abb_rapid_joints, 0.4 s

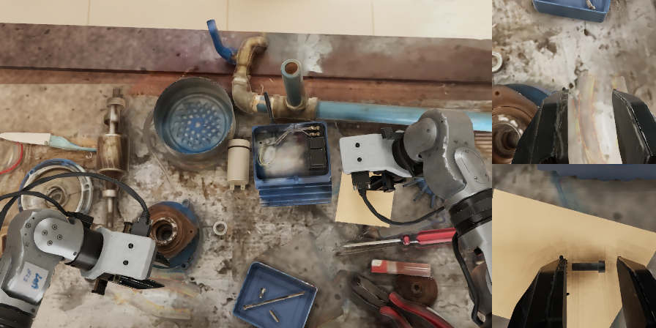R joints -81 -44 62 35 20 14 79, 345 -92 21, -6 44 -90, 99 13 -1, 28. L joints -48 110 -48 -10 -55 -9 -82, 182 185 92, -15 -66 -74, -98 17 5, 23. Camera 109 7 862, 28 9 -96, 5 -100 -8
T_ROB_R: MoveAbsJ [-80.8,-43.8,61.7,35.1,19.6,13.7,78.7], vmax, fine, tool0;
T_ROB_R: g_MoveTo 27.7;
T_ROB_L: MoveAbsJ [-47.7,110.5,-47.9,-9.8,-55.2,-8.6,-81.8], vmax, fine, tool0;
T_ROB_L: g_MoveTo 23.0;

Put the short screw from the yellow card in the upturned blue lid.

T_ROB_R: MoveAbsJ [-79.6,-43.1,62.1,36.2,19.2,12.6,77.7], vmax, fine, tool0;
T_ROB_R: g_MoveTo 0.0;
T_ROB_L: g_MoveTo 21.9;
